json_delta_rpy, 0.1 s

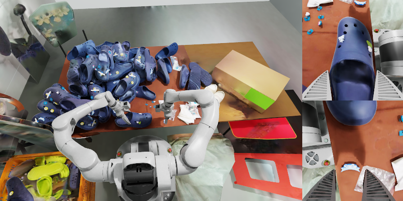R 471 -204 51, -1 0 -100, 99 -13 -1, 69. L 499 105 76, -2 -38 -93, -100 -2 3, 105. Camera -146 -40 1298, 55 -4 -84, -7 -100 -1

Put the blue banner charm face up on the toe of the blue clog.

{"right": {"position": {"x": -0.2, "y": -0.4, "z": -0.8}, "grip": 0.59}, "left": {"grip": 0.82}}
